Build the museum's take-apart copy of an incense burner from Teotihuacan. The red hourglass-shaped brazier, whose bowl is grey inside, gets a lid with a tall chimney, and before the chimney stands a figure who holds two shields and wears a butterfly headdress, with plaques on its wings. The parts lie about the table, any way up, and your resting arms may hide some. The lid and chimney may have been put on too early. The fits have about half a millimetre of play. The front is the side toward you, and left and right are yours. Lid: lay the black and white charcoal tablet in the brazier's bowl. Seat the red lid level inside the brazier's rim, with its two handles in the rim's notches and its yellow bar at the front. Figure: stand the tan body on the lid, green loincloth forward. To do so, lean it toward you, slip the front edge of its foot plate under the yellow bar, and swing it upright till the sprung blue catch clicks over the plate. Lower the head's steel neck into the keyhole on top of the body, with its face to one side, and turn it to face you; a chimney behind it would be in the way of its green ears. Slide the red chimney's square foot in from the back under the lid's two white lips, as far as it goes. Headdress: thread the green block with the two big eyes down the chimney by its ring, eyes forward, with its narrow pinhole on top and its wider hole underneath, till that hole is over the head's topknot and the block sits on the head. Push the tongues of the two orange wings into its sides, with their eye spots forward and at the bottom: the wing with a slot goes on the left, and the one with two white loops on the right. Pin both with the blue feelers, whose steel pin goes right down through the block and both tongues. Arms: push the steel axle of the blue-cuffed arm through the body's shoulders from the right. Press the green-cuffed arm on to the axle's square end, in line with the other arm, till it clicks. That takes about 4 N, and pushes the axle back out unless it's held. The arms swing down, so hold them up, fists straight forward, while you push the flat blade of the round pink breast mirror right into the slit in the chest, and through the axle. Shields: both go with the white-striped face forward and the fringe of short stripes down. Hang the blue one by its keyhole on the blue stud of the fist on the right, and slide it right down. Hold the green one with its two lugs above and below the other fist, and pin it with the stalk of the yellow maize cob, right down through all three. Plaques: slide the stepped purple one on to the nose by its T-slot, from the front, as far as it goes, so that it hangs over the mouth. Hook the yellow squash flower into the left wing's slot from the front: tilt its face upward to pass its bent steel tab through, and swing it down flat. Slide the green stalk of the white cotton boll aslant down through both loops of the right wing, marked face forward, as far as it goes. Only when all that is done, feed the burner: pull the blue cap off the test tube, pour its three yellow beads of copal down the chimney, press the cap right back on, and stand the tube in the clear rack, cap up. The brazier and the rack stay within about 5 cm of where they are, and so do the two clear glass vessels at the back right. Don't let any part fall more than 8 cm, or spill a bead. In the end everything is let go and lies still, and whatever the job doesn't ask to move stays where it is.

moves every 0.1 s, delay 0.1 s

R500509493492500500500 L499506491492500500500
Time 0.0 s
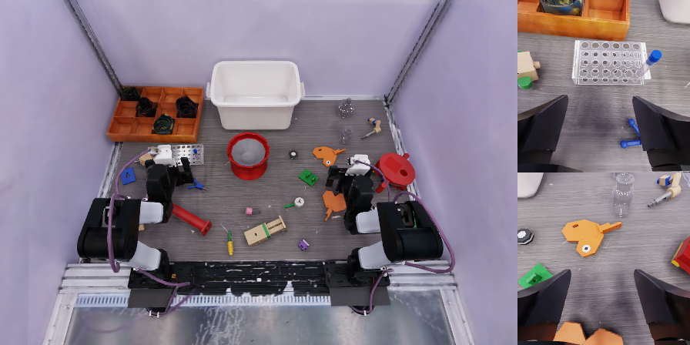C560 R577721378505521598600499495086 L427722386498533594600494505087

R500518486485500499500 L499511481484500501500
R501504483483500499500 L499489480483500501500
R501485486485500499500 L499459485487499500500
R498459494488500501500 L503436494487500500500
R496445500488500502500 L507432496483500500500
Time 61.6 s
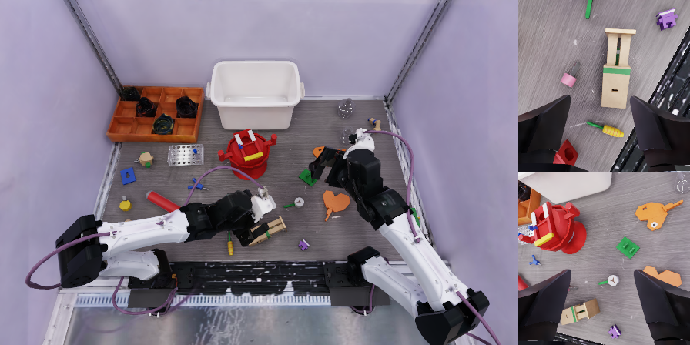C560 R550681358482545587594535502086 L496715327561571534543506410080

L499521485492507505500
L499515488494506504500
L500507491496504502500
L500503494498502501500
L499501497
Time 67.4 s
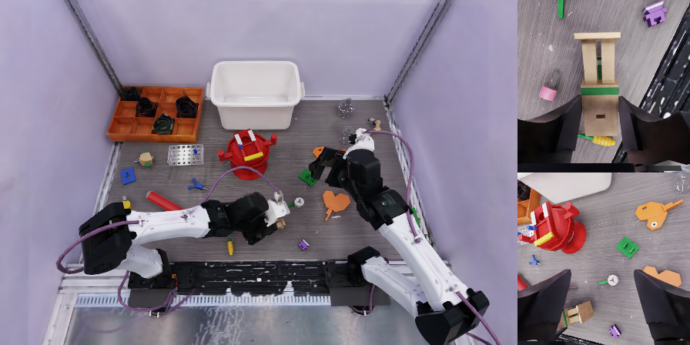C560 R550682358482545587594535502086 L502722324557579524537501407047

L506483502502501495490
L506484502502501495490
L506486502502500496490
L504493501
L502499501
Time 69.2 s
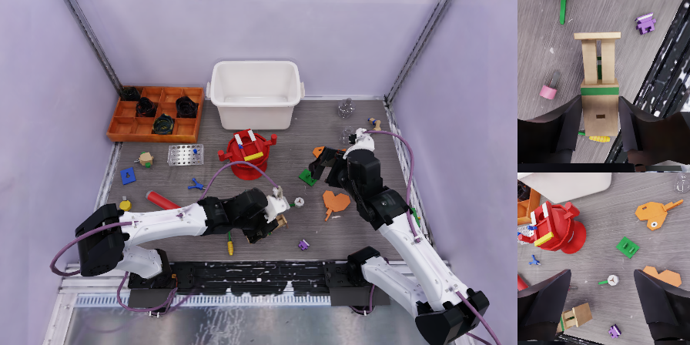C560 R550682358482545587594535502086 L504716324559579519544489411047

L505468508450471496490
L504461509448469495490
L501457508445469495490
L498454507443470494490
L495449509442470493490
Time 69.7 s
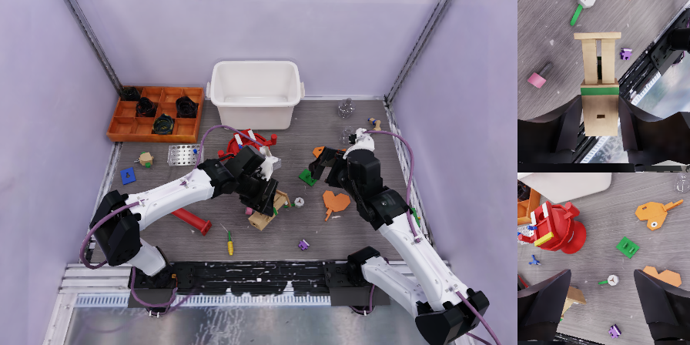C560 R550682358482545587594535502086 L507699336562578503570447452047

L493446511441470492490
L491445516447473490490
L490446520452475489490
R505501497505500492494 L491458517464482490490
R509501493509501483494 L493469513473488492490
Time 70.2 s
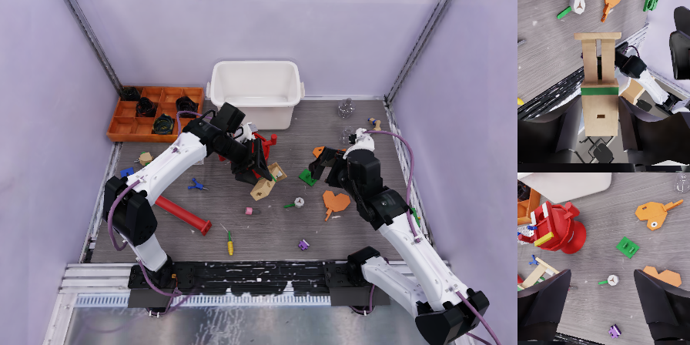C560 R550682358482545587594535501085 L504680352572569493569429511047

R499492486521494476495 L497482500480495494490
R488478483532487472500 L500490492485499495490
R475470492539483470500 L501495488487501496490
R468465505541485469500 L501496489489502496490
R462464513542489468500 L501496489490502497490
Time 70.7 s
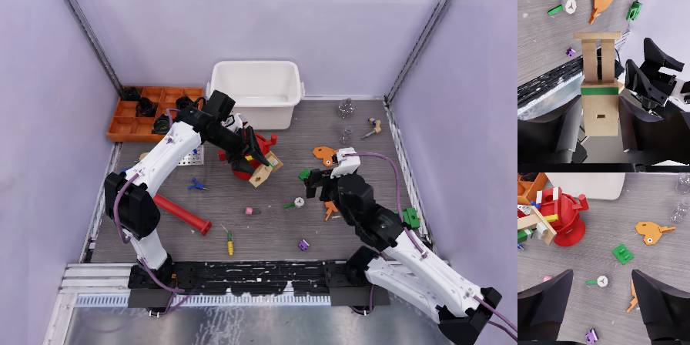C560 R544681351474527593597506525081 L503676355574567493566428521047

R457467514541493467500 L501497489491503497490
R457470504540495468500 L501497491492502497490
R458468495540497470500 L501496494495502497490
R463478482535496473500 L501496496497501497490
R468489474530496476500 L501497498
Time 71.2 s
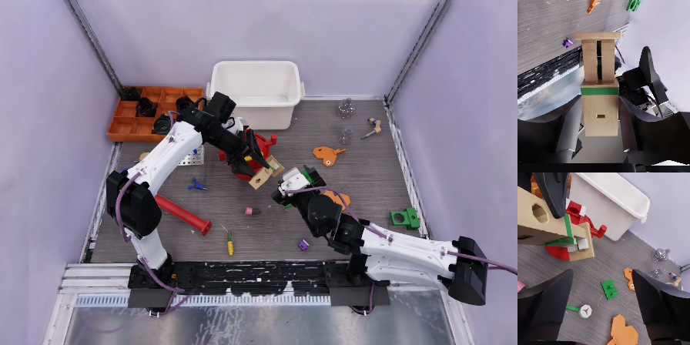C560 R521679351460502592577446535081 L503676352576564486565429526047

R478496475521496483500
R484501479514497487500
R495495490508500494500
R499492495505501499500
R502492499503501501500
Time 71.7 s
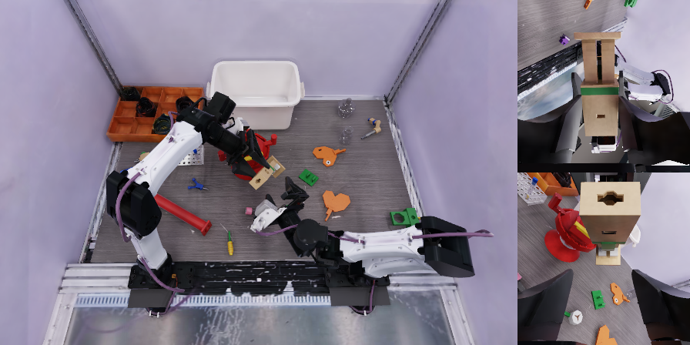C560 R513681343454496589562427529081 L503675352576563485564428526047

R501494499
R500496499
R500496499
R500497499
R500498499
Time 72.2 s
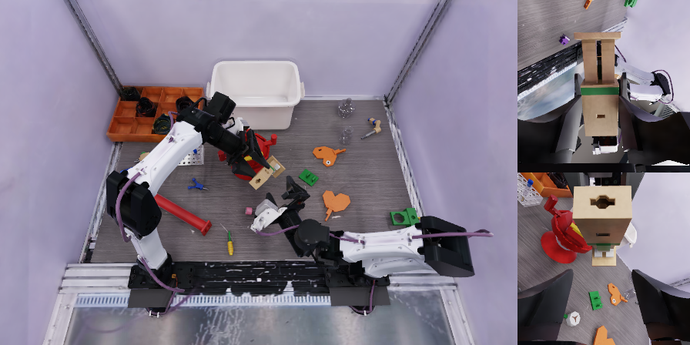C560 R514680343455494589563427527081 L503675352576563485564428526047

hold
hold
hold
R495497507501500500490
R490494513501501500490
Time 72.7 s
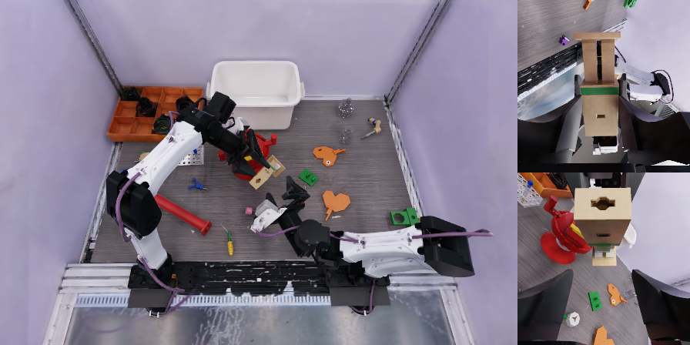C560 R514680343454494589563427527078 L503675352576563485564428526047

R490494515501501500493
R487491517
R486485517501499503500
R485482516501498504500
R486485514501498504500
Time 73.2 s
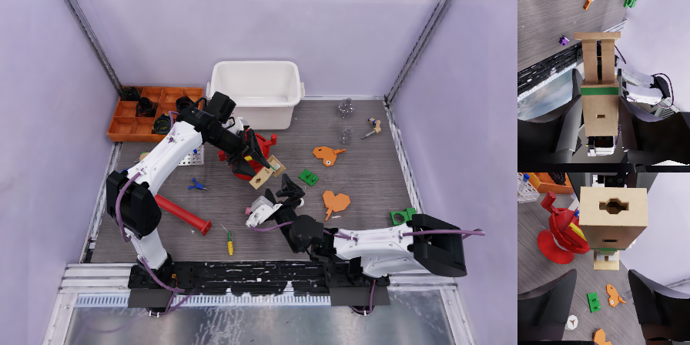C560 R512681348456495590561425526071 L503675352576563485564428526047

R487487512501498503500
R488488512501498503500
R488487513501499503500
R488486514501499504500
R489486512501499504500
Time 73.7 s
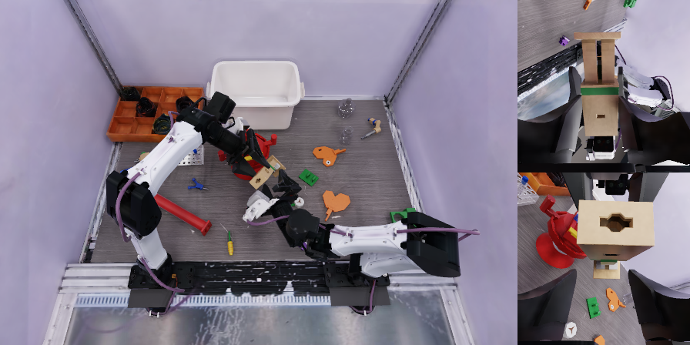C560 R510681351456496589560425526071 L503675352576563485564428526046

R490486509501498504500
R492486507501498504500
R493486506501499504500
R493486506501499504500
R494486506501500504500
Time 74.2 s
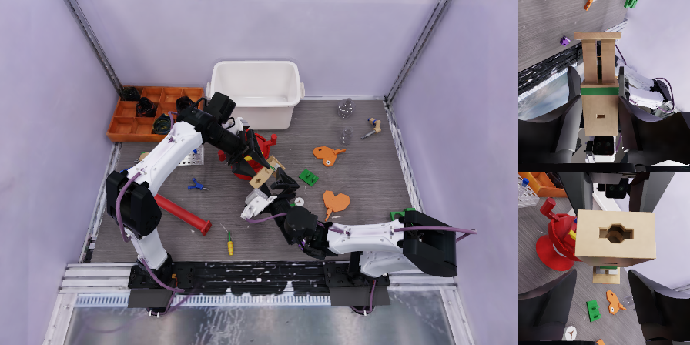C560 R509680352455495589560425527071 L503676352576563485564428526046

R495489505501500504500
R497495503
hold
hold
hold
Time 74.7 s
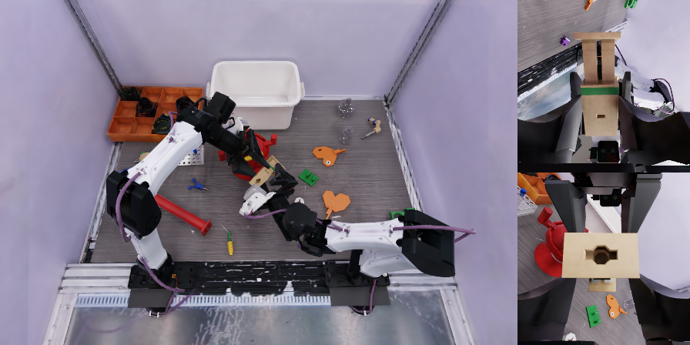C560 R507678353455493589562426526071 L503676352576563485565428526046

hold
R500500500500500500460
R500500500500500500460
R500500500500500500471
R500500500500500500485
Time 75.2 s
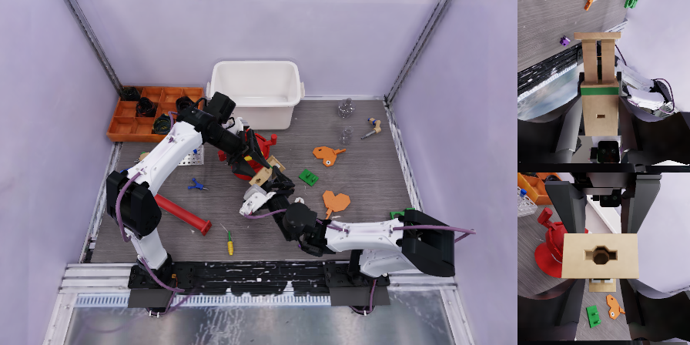C560 R507678353455493589562426526046 L503676352576563485565428526046

R500500500500500500485
R500500500500500500485
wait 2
L500500499500500500514
L500500499500500500513
L500500499500500500511
hold
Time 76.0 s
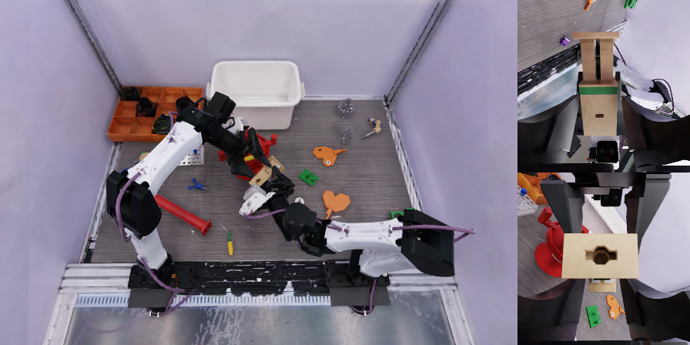C560 R507678353455494589562426526046 L503675352576563486564428526058

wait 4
L495496501
L490492502
L480484503
L474476504
L475473503
L479477499501503499500
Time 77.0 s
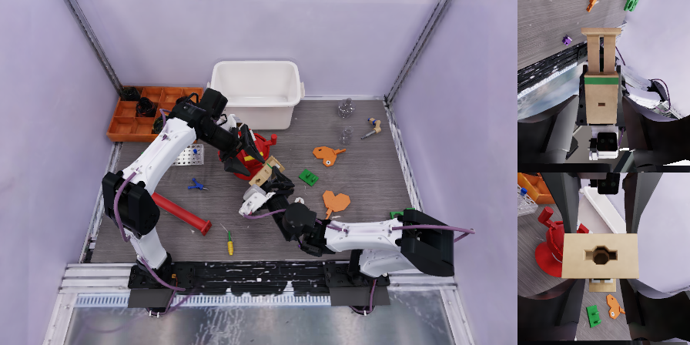C560 R507678353455494589562426526046 L497671355576563489564428528058

L488488495499504500500
L494494494498504500500
L499497496499504500500
L500498499499503500500
L501498500
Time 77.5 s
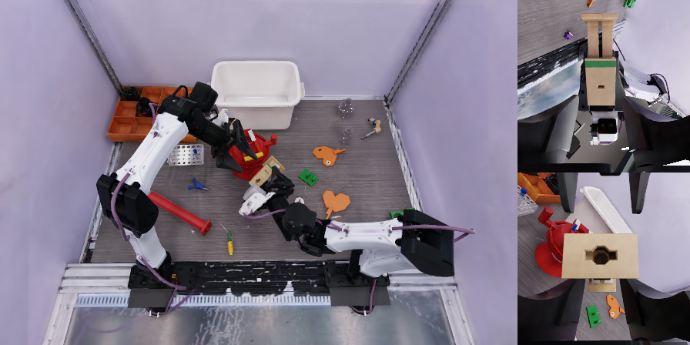C560 R507678353455493589562426526046 L493668354576564487565429527058

L501498501
L501500502
L501503502
L501504501
L500503500
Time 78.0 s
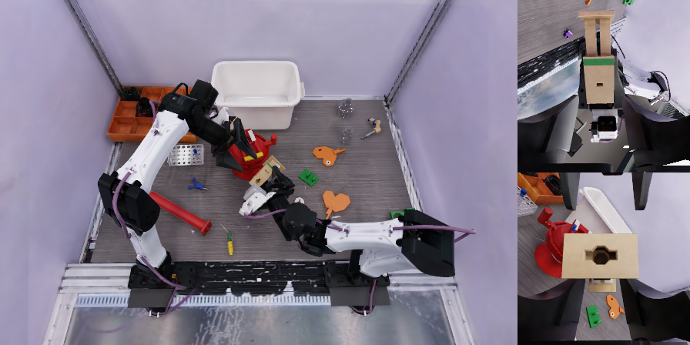C560 R507678353455493589562426526046 L494667354576564485565429526058

hold
hold
hold
L500501514507498496528
L500502528515496493528
L492507546524492489520
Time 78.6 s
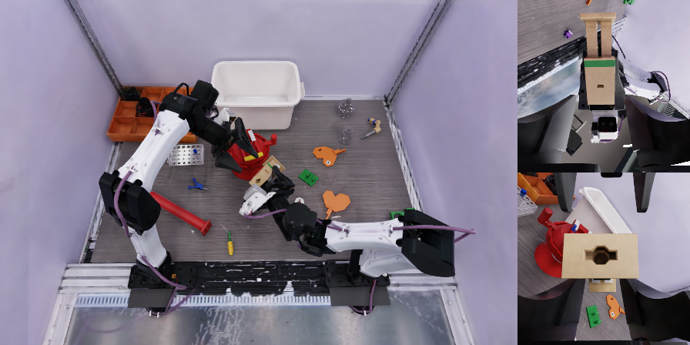C560 R507678353455493589562426526046 L494668356577562488563427524085

L483511557530489487500
L469513557534485486500
L460510555537484487500
L456512541533484490500
L457513531528485493500
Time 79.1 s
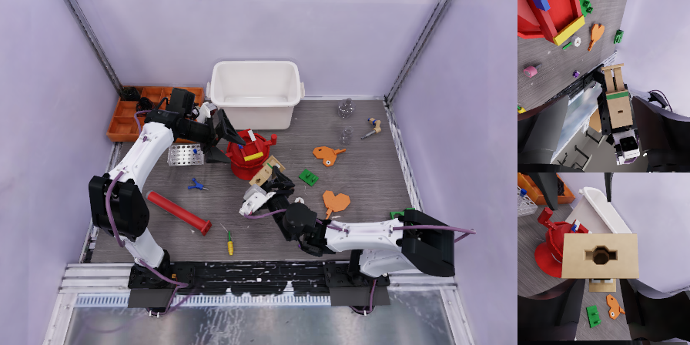C560 R507678353455493589562426526046 L481680374583553518551415515086

R491506505492498507490 L466512517520488495500
R483511510485496515490 L475511507513491497500
R474510526476498526490 L487501504510495498500
R466510538470499533490 L495495503508498498500
R466510551467502537490 L499491503507499499500
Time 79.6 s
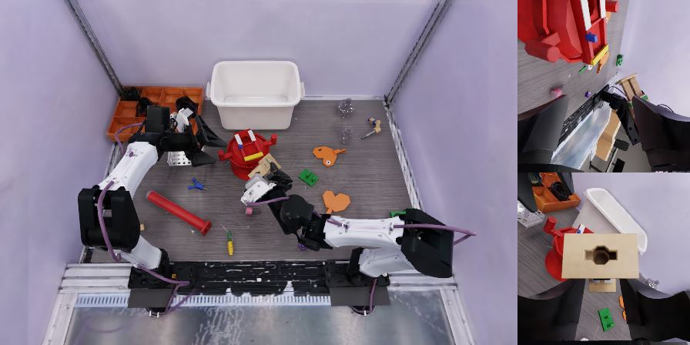C560 R503677361456497590576445535046 L471686377582547533547412511086

R470510557465504539490 L500492502505499499500
R479501558472505536490 L500493501504499499500
R486491558480506533490 L500494501504499499500
R491503539487505522490 L500494500504499499500
R493518522492502513490 L499496500
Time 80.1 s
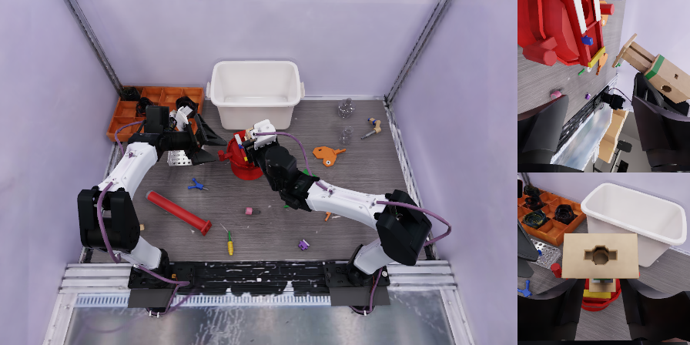C560 R499673385466505594594493534046 L471685378582545535546411507086

R494530506493500504490
R494532500495499500490
R495526498497499500490 L500503500
R496521497 L500503499
R496517498 L500503500
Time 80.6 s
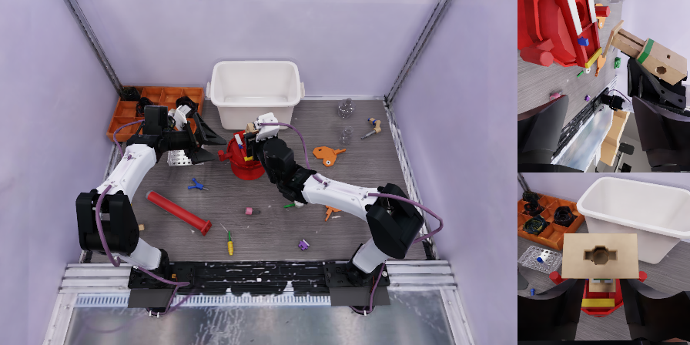C560 R498679387467508594594498534046 L470684378582544536545411506086

R496514498
R497514499
R497514499
R498513499
R498508499
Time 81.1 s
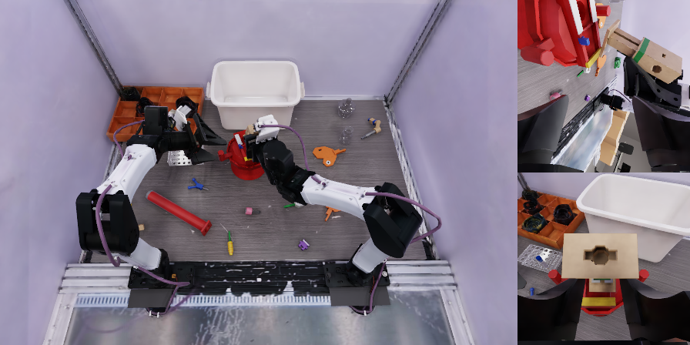C560 R498681387467509594594498534046 L470684377582544536545411506086

hold
R499497499
R499498499
hold
hold
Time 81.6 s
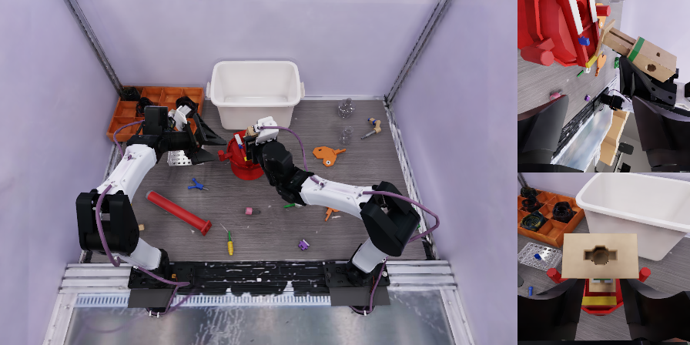C560 R498683387467509594594498534046 L470684377582544536545411506086

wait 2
R497501498
R495502496
R494502496
R495504498
R496505500
R498506501
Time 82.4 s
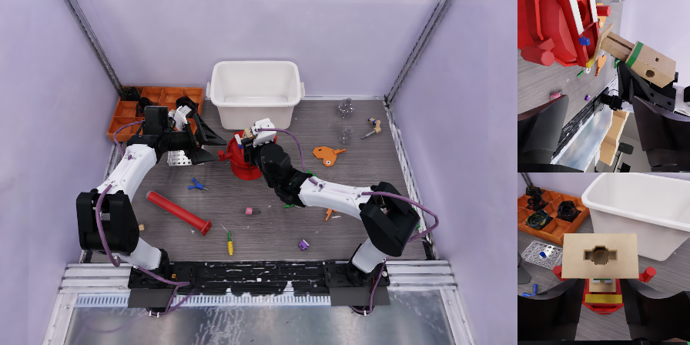C560 R495683385464509593593498536046 L470684378582544536545411506086

R500505501
R501502502
R502501502
R502501502
R502502502
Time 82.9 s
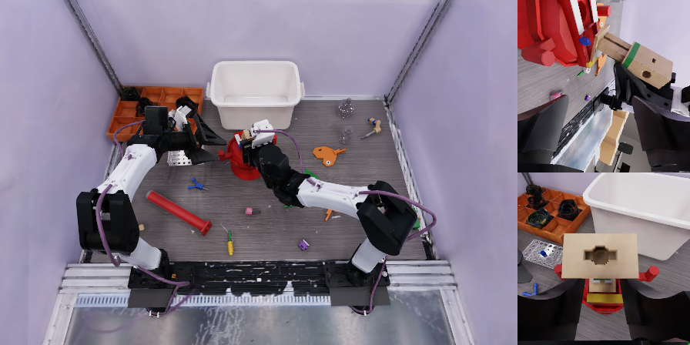C560 R495684385464509593593498536046 L471684378582544536545411507086

R502502502
R502502502
R502501501
hold
hold
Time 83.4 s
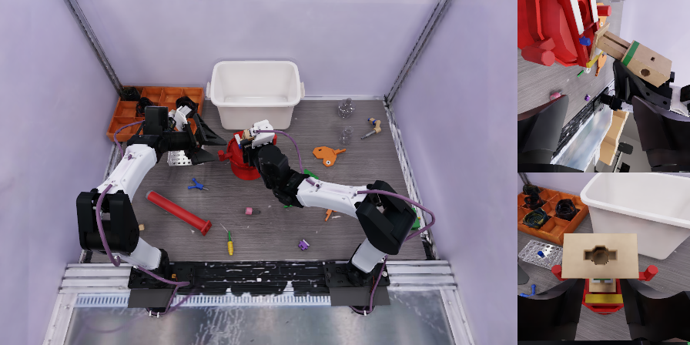C560 R495685386466509594594498534046 L470685378582545536545411507086

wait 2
R502500501
R504500503
R504500503
R504499503
R502498502
R501498501
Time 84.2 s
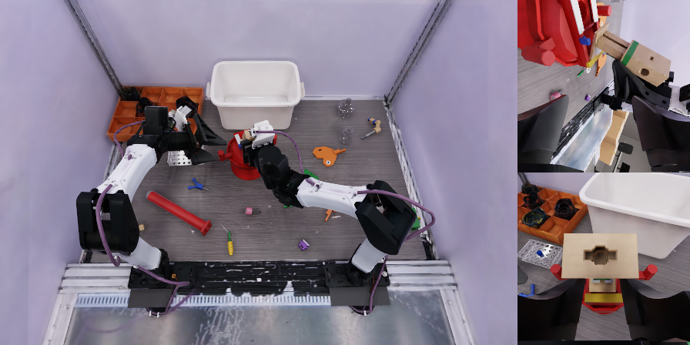C560 R495685385466509594594498534046 L470685377582545536545411507086

R501498501
R501498501
R501498501
R501498501
R502498501
R502498501
R502498501
R501498500
R501498500
R500498500
R500498500
R500498500
R501498500
R500498500
R500498500
R500498499
R500498500
R500498500
R500498500
R501499500
R501500500
R501501501
R501502501
R501502501
R501502501
R500502500
hold
R500503500
R500504500
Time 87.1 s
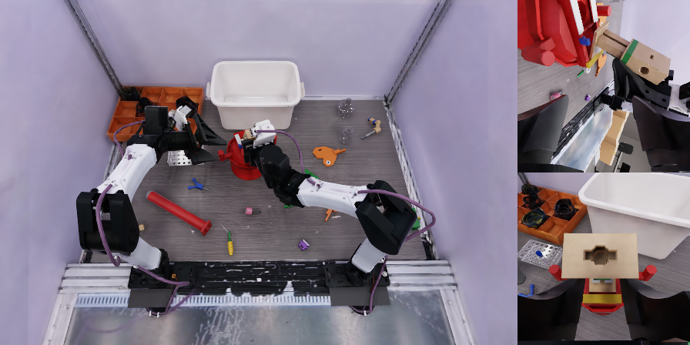C560 R496685386466509594594498534046 L470684378582544536545411506086

R499504500
R499504500
R499504500
R499504500
R499505500
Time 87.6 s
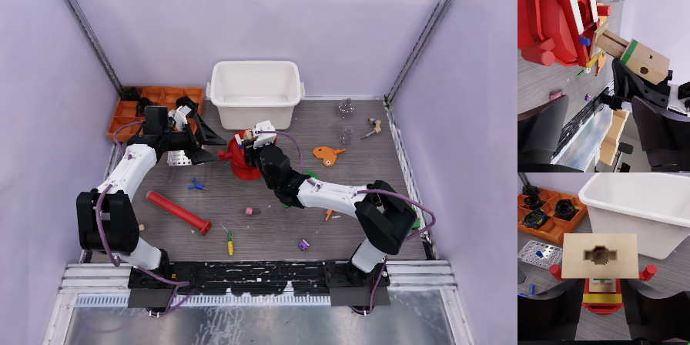C560 R496686386466508594594499534046 L470684378582544536545411506086

R499504500
R499504500
R499504500
R499504500
R499504500
R499504500
R499504500
R499504500
R499504500
R499504500
R499502500
R499499500
R499496500
R499493500
R499491500
R499489501
R499489501
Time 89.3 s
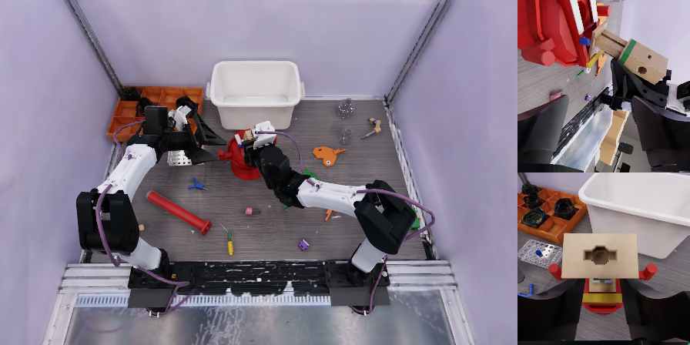C560 R496686386466509594594498534046 L470684378582544536545411506086

R499488501
R499488501
R499487501
R499487501
R499487501
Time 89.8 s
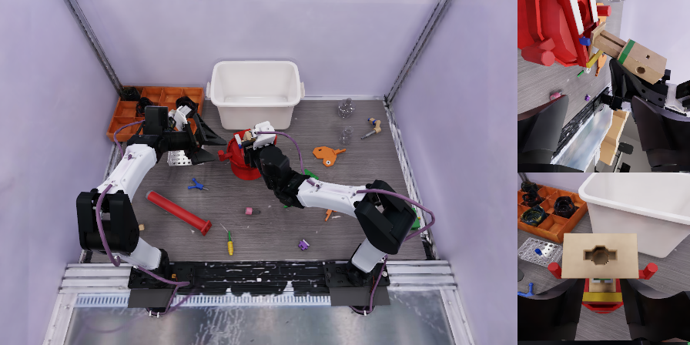C560 R496687386466510593594498535046 L470684378582544536545411506086

R500487501
R500487501
R501489501
R501490500
R501491500
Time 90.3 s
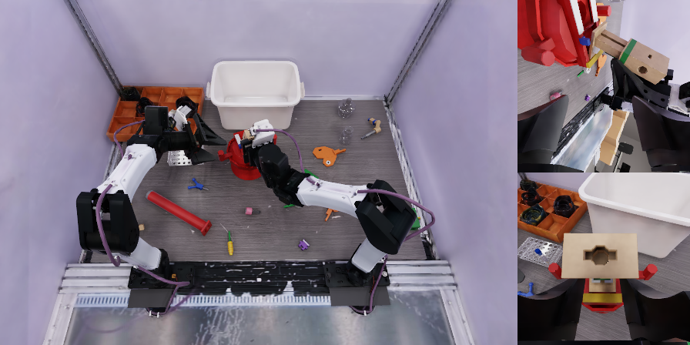C560 R496686386466511593594497535046 L470684378582544536545411506086

R500492499
R500494500
R500498501
hold
hold
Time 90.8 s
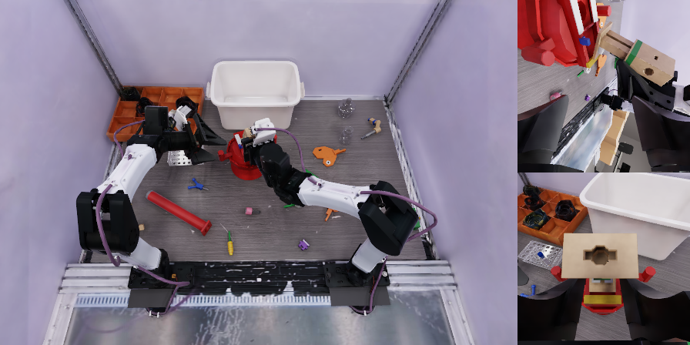C560 R496683386466509593594498535046 L470684378582544536545411506086

hold
R500502501
R501504502
R501504502
R500504501
R501505501
R501505501
R501506501
R501507500
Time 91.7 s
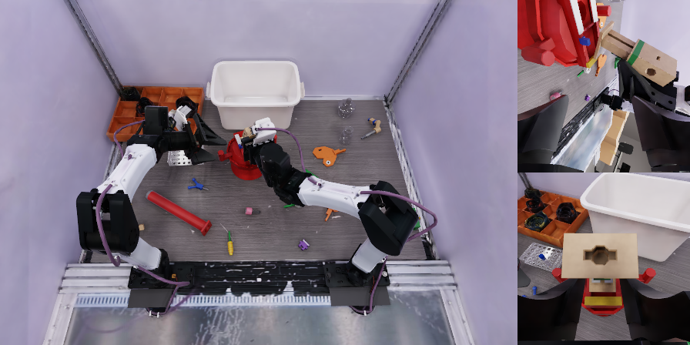C560 R496682386466508594594499535046 L470684378582544536545411506086

R501507500
R501508500
R501508500
R501508500
R501508499
R500508499
R500507499
